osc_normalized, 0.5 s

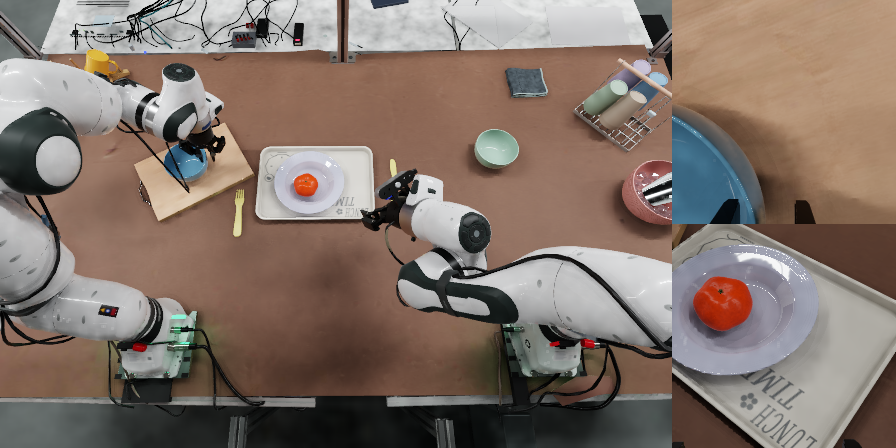R 280 -74 195, 51 40 -76, 61 -79 0, 80. L 507 442 66, -3 16 -99, 19 -97 -16, 30. Camera -97 20 1040, 36 1 -93, 0 -100 -1

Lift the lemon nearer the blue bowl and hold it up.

[0.000, 0.000, 0.000, 0.000, 0.000, 0.000, -0.79, -0.012, 0.024, 0.206, -0.004, -0.001, 0.022, 0.33]
